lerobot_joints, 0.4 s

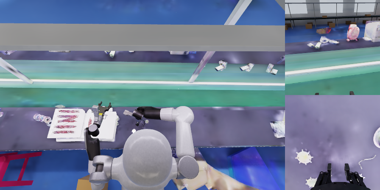R joints 90 7 -116 -83 124 60 -29, 347 33 36, 0 0 -100, 89 -45 0, 30. L joints 14 19 -20 -125 -20 41 -16, 467 321 228, 95 -13 -28, -13 -99 0, 69. Camera 54 23 1224, 45 -2 -89, 0 -100 2
{"right_j1.pos": 90.2, "right_j2.pos": 6.6, "right_j3.pos": -115.9, "right_j4.pos": -83.4, "right_j5.pos": 124.2, "right_j6.pos": 60.1, "right_j7.pos": -28.7, "right_grip.pos": 43, "left_j1.pos": 13.7, "left_j2.pos": 19.2, "left_j3.pos": -19.5, "left_j4.pos": -125.3, "left_j5.pos": -20.3, "left_j6.pos": 40.9, "left_j7.pos": -15.9, "left_grip.pos": 100}

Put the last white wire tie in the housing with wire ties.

{"right_j1.pos": 91.8, "right_j2.pos": 8.3, "right_j3.pos": -118.5, "right_j4.pos": -79.7, "right_j5.pos": 138.4, "right_j6.pos": 54.5, "right_j7.pos": -37.0, "right_grip.pos": 44, "left_j1.pos": 13.7, "left_j2.pos": 19.2, "left_j3.pos": -19.5, "left_j4.pos": -125.3, "left_j5.pos": -20.3, "left_j6.pos": 40.9, "left_j7.pos": -15.9, "left_grip.pos": 100}
